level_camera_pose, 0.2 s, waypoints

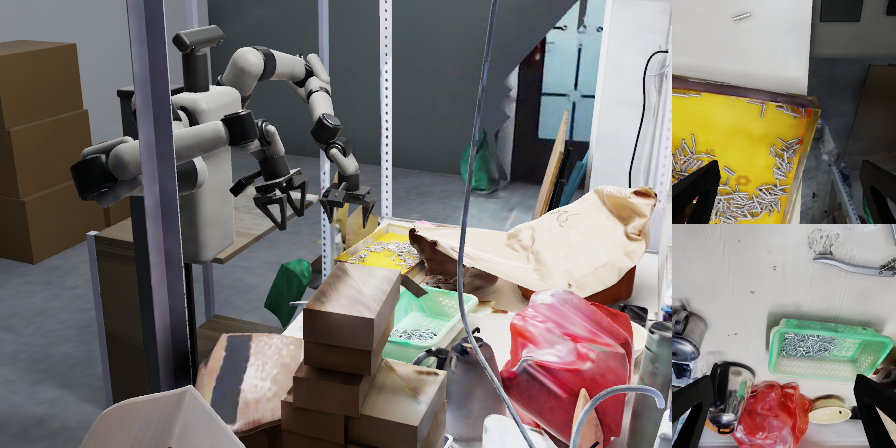R -95 542 1520, 29 95 -12, 35 1 94, 89. L 30 678 1877, -2 100 1, -94 -2 34, 89. Camera 828, 0 34 94, 100 0 0
R476635630529595488535501594089 L508670719498600501406498534089

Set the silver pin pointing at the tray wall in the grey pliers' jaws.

L509672720498600501407498537049
